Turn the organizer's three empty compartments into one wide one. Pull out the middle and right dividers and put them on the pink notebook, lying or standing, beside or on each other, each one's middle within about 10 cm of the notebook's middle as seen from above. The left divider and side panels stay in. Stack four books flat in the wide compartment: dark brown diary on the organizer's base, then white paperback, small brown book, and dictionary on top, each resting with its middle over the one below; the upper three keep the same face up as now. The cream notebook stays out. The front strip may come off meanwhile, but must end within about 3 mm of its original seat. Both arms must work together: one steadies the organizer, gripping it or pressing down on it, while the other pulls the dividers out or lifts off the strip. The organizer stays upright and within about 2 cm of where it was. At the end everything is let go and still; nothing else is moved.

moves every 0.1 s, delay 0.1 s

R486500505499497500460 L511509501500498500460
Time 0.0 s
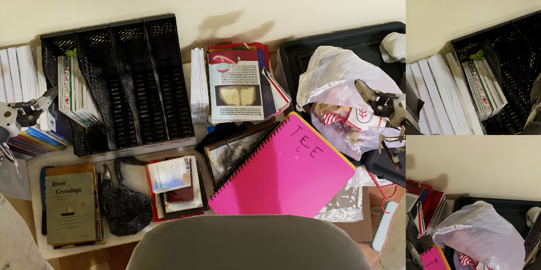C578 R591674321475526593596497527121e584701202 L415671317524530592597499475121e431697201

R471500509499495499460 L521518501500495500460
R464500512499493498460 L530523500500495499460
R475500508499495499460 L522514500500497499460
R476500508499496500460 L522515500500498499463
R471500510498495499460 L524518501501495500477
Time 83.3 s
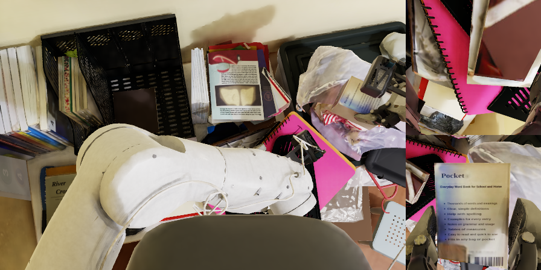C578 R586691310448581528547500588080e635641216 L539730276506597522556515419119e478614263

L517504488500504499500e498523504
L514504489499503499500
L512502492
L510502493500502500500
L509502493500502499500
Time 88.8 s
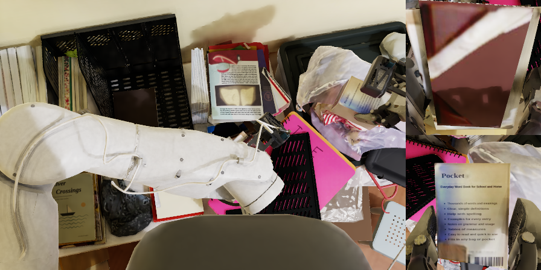C578 R586691310448581528547500588080e635641216 L519714279503598520570512430106e445619273

L467483512500492500490
L468484510500491500490
L469484511500490500490
L471485511500491500490e480478492
L471486513500491501490e483476491
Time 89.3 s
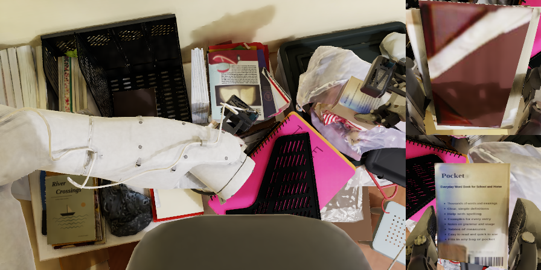C578 R586691310448581528547500588080e635641216 L504706284500598519580511441106e432613271

L469486517502490502490
L472489515502491501490
L473491515502490501490
L471491518502488501490e489482490
L475492517502490501490e494480491
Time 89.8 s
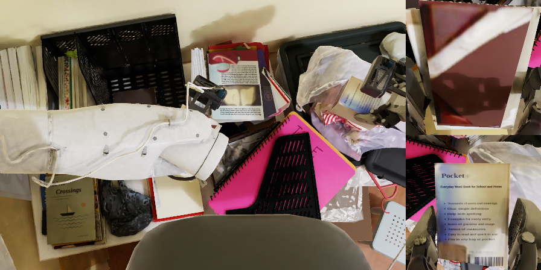C578 R586691310448581528547500588080e635641216 L490700291495598521589513456106e423605267

L475493524505490503490
L474495526505488503490
L478496521504489502490
L480499523504489501490e503490496
L478502527505487502490e509487497
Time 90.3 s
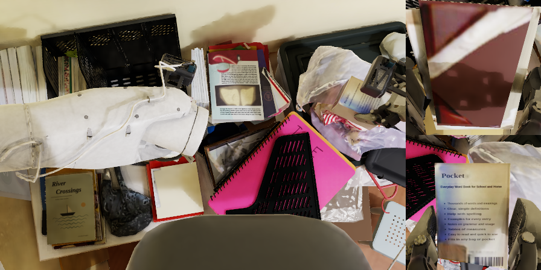C578 R586691310448581528547500588080e635641216 L479698301488596525595518475106e421600264

L480501525505490503490
L481507522504491502490
L479513524504488500490
L483511517502491501490
L485516514501493500490
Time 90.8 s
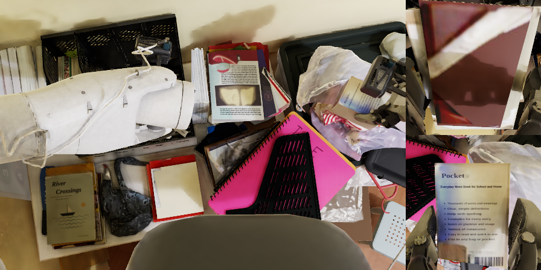C578 R586691310448581528547500588080e635641216 L470701313482594529598521495106e423598264

L484524515502492498490e504508505
L485520511501493499490e507501503
L486521509501495499490
L488526512501495497490
L486529507499494497490e505510505
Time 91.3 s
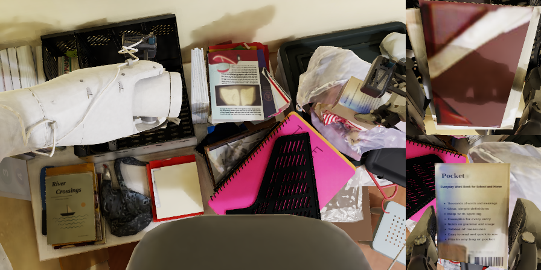C578 R586691310448581528547500588080e635641216 L465708318482594530598518505106e425601266

L488531505499496496490e509507505
L488532507500497497490
L487536505499496496490
L489538502498496495490
L488538503498496495490e503520505
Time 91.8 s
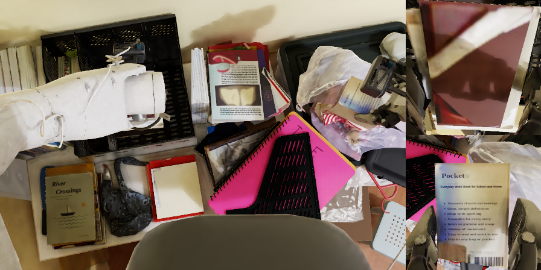C578 R586691310448581528547500588080e635641216 L461724321487596527599510512106e425609269

L488538504498497496490e505521505
L490524502
L492525501499498498490
L494531502499498496490
L491537502499497496490
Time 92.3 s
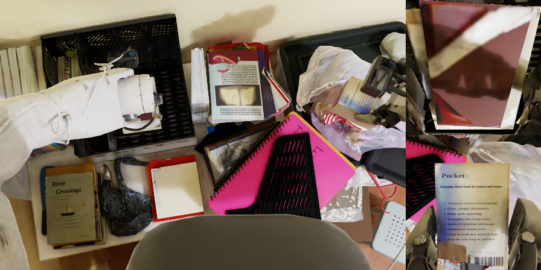C578 R586691310448581528547500588080e635641216 L457741323494597523599502516106e426619270

L492534500
L495529499
L498523499
L498519500
L498514500
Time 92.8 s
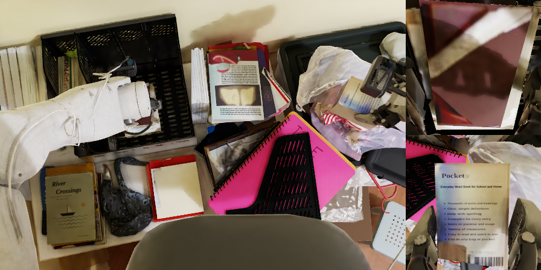C578 R586691310448581528547500588080e635641216 L456755324497597522598499519106e427630271

L498512500
L498510500
L498510500
L498509500
L498509499
